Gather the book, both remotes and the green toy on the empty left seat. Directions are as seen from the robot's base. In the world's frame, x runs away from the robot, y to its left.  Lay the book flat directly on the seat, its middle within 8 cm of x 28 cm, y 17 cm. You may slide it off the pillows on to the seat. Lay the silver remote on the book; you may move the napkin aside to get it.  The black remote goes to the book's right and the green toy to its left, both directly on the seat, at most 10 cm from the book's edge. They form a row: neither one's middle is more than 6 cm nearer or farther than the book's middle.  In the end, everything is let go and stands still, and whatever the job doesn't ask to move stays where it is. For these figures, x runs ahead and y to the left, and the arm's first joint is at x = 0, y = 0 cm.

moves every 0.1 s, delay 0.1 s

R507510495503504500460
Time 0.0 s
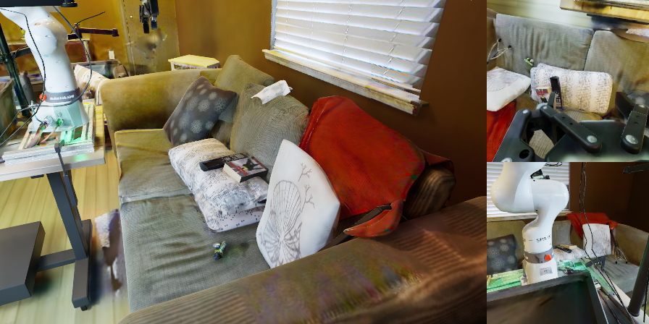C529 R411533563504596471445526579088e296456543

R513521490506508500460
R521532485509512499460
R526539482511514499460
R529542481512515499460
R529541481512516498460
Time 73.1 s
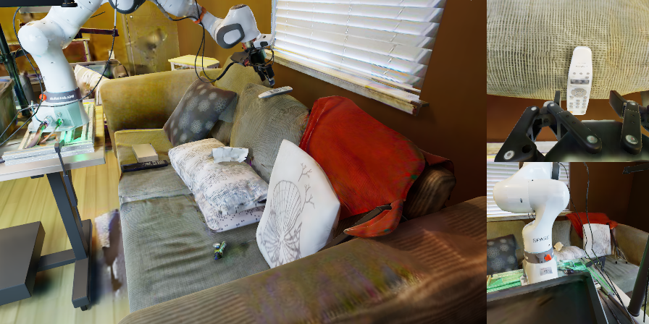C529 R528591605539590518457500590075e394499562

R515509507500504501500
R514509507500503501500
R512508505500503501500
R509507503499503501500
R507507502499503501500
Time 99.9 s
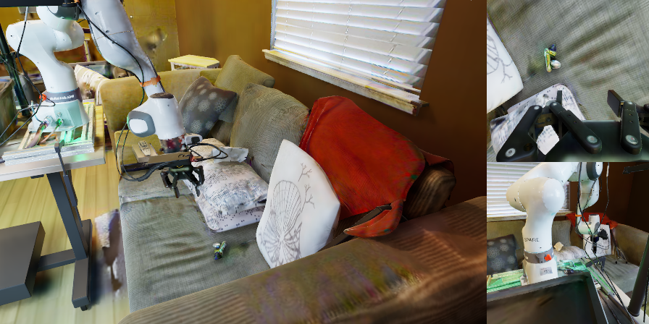C529 R455655465519598488402520510070e383504507

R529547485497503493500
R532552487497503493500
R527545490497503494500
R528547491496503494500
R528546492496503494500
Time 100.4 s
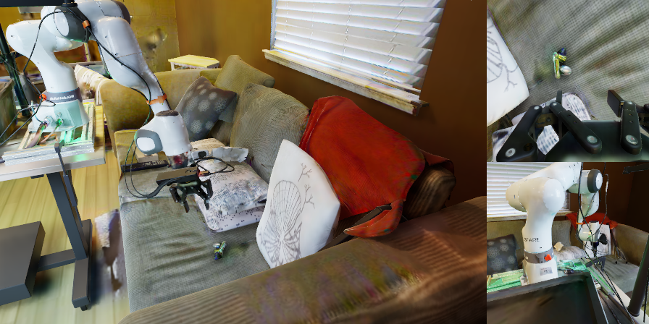C529 R462667463524596486404525510070e387519506

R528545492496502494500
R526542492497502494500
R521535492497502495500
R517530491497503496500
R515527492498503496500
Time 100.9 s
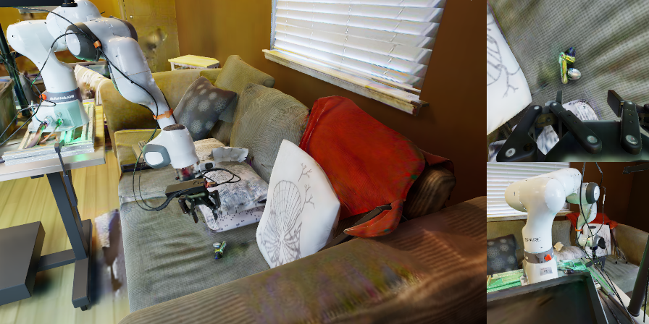C529 R468676463527595484405529510070e390530507

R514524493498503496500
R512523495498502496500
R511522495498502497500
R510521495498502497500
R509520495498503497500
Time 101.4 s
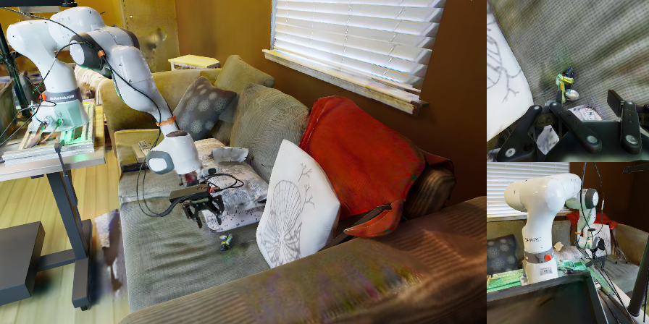C529 R471681462529594482405531510070e390537508

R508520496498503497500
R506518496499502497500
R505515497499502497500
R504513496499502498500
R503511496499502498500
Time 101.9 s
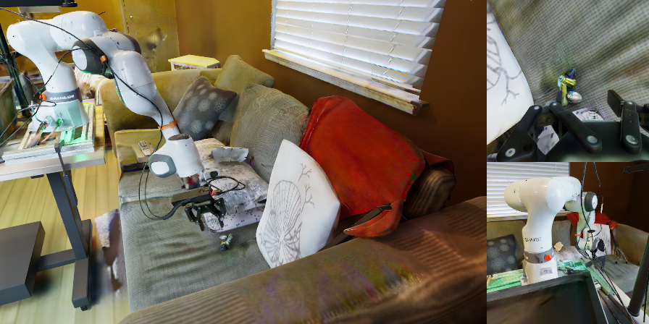C529 R473684462530593481406532510070e390541509

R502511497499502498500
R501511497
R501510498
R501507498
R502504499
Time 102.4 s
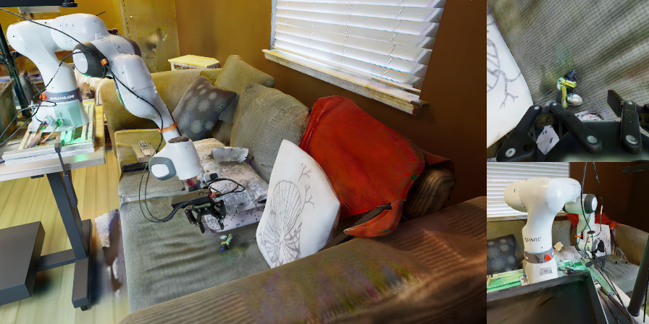C529 R473686461531593480406533511070e390544509

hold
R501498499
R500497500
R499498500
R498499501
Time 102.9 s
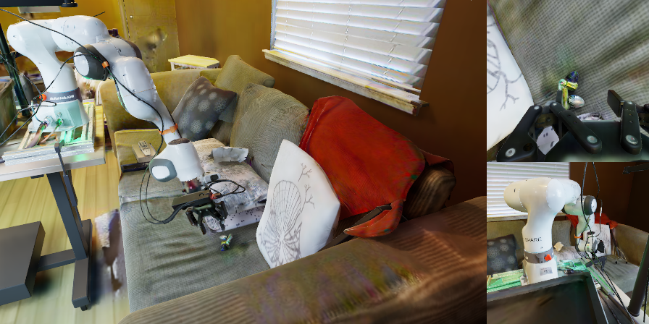C529 R474687461532593480407534511070e390546509

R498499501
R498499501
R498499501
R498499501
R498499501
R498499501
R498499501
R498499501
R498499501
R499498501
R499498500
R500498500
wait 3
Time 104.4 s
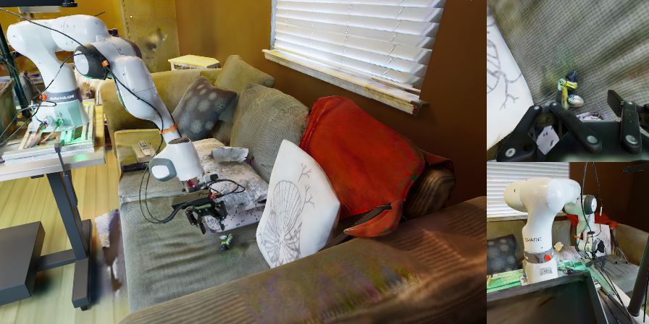C529 R474686461532593480407534511070e390545509

hold
hold
R505502500503501498488
R511504500506501495488
R518509499510502492491
R525514496511501490500
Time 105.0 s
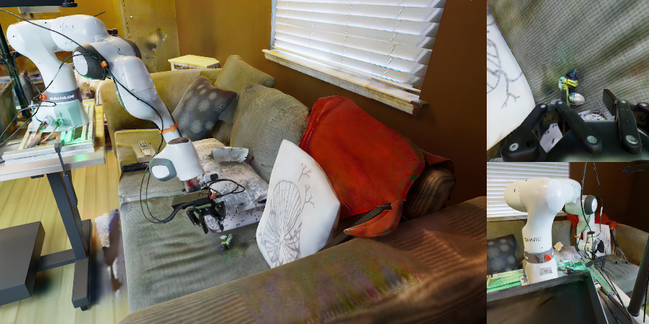C529 R475686462533593482407535514058e389546508

R523520490509500491500
R520524487505500493500
R516528486502500495500
R515529488500499497500
R514526489
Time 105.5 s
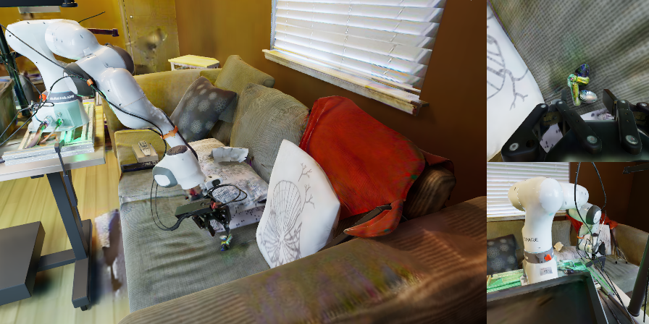C529 R481691463539592491410540519057e384555503

R512522488
R509518487
R507513489
R508508493498498499500
R507505495498498499500e502518518
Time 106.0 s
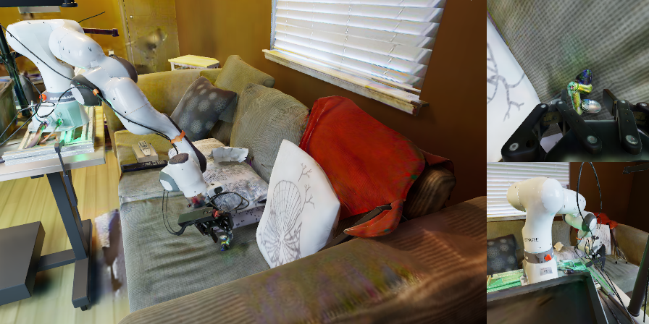C529 R483696462540591491411541520057e384564509

R503505494
R501506493
R500506494
R501504493
R504500492
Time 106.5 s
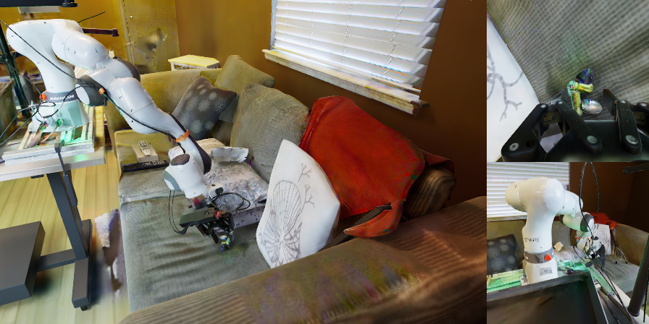C529 R483698462540591492411541518057e385566512

R506497494
R504498498
R499503502
R495508505
R492510505
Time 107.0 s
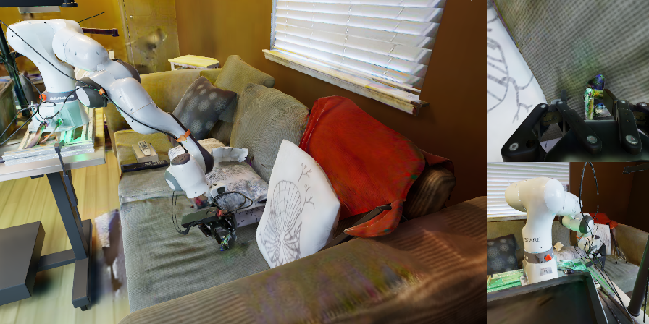C529 R486695459542590490411543517057e384568512

R492509504
R493507503
R495505502
R497502501
hold
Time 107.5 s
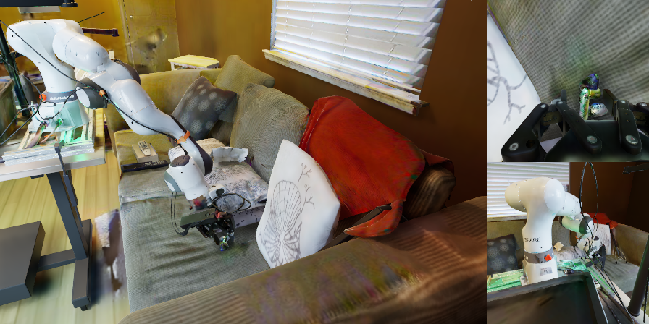C529 R484698460541591491411542518057e384569513

hold
R502497499
R503495498
R504494497
R504494497
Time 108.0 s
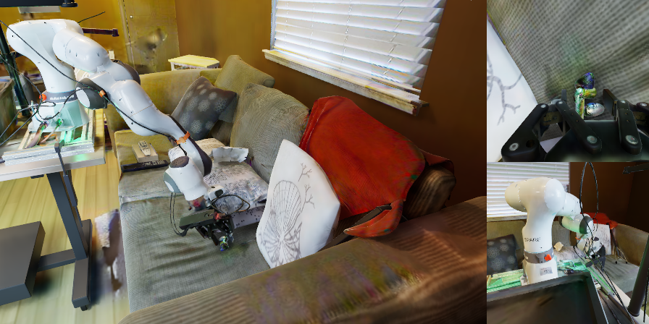C529 R483699461540591492411541518057e384569513

R505493496
R506492496
R506492496
R506492496499500499466
R505493496499500499466
R504494497499500500469
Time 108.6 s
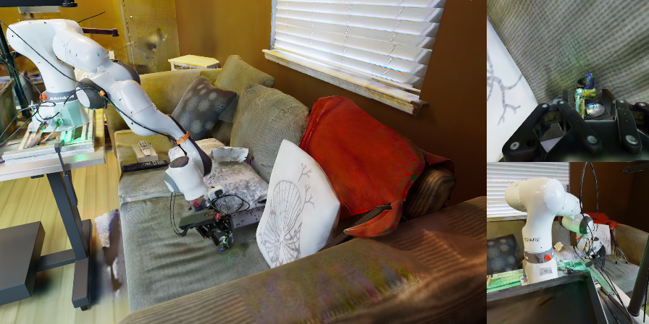C529 R483699461541591491411542518050e384569513

R503496499500500500479
R501498500500500500487
R500500501500500500487
R500500501500500500487
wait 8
R496495499
R493489498
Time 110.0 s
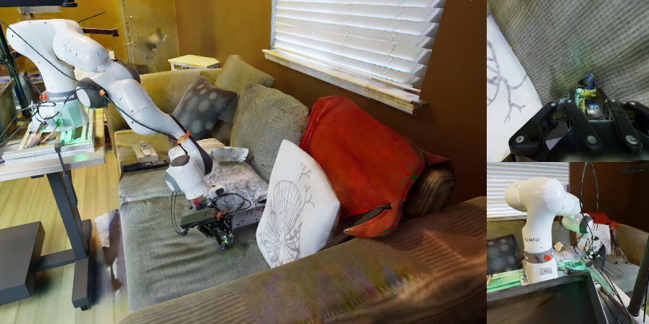C529 R484697460541591490411542517037e384567512

R485478495
R477469492
R471463490
R466459491504499502490
R474467498504499502490
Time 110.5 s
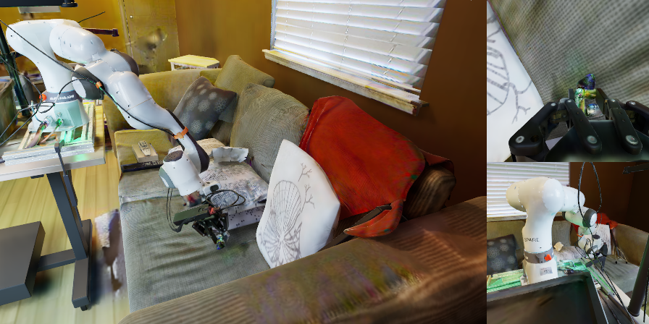C529 R480691455542590487412544517037e385558507

R482477505504498501490
R491487511503498501490
R497494513
R499497511
R501498508
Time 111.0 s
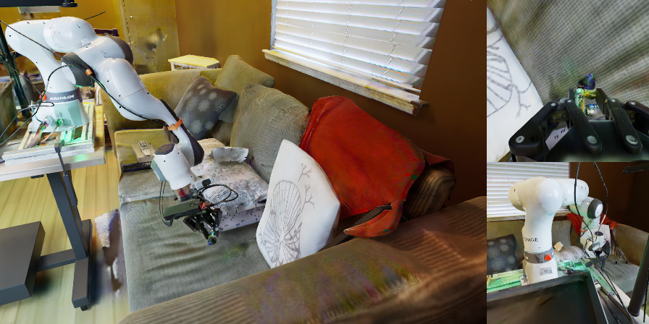C529 R474684454540591489411541518037e385546501

R502498504
R502497500
R501498498
R500499497
hold
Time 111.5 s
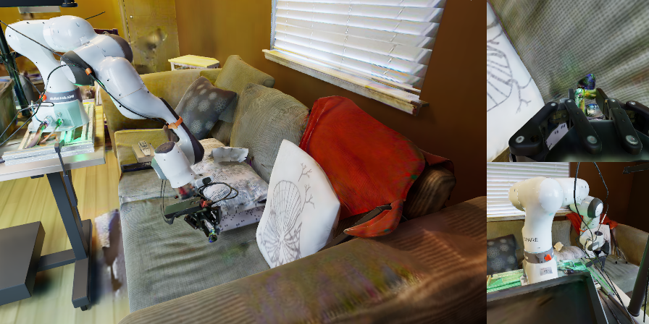C529 R474683455541591490411542518037e385545501

hold
R501501501
R501501502
R501502501
R500502501
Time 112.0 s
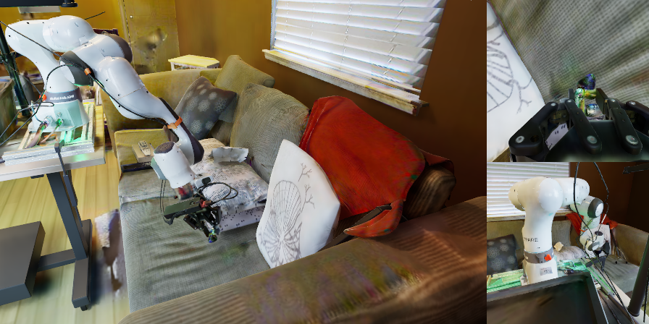C529 R474683455541591490411542518037e384543500

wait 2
R493489500
R487476500
R476456499500499500490
R467438499500498500490
R459427503500497500490
R453421508500496501490
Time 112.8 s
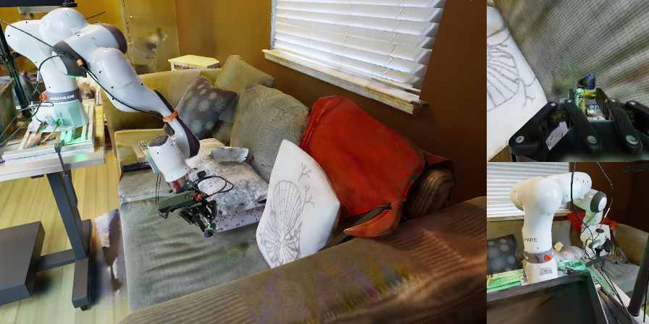C529 R469672454542590490411543517037e381532496

R461441511500496502490
R458446524500496504490
R456450534500496506490
R459459543499496507490
R462465546499497507490
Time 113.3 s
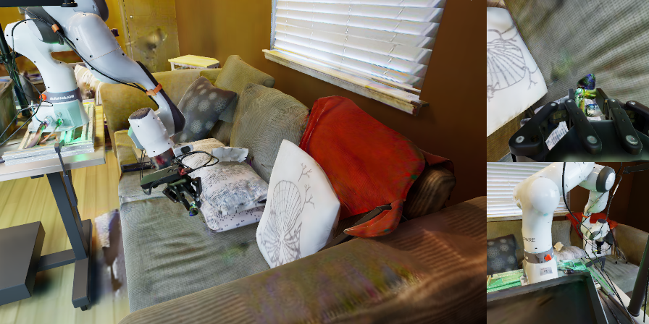C529 R458654459539592494409540513037e374510494

R465471545499498507490
R474479532499500505490
R477485530498501506490
R479489531497502506490
R479491536497502507490
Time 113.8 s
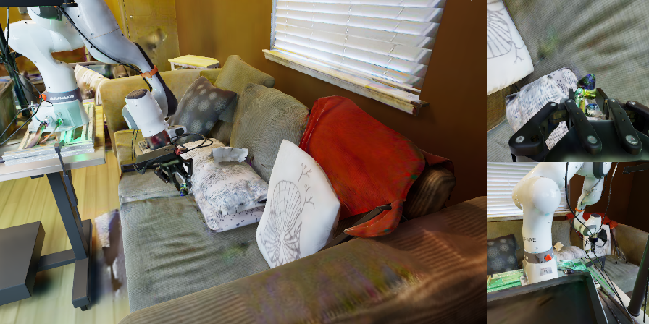C529 R448647475533594497406533508037e374496501

R485491528497502505490
R486490529497502505490
R485490529497502506490
R483491533497502506490
R487491526498502505490
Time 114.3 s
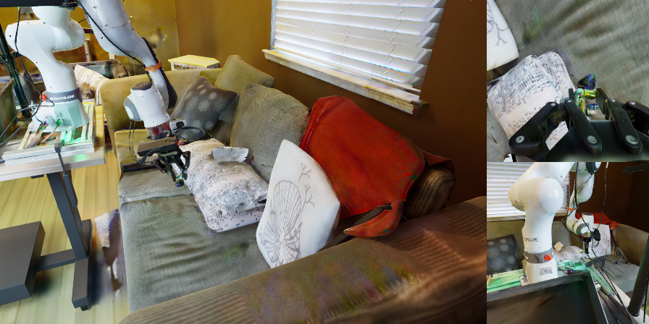C529 R441647490524597497403524505037e378490512

R487490529498502505490
R486490529498502505490
R484491534498501506490
R488491527498502505490
R488491530499501506490
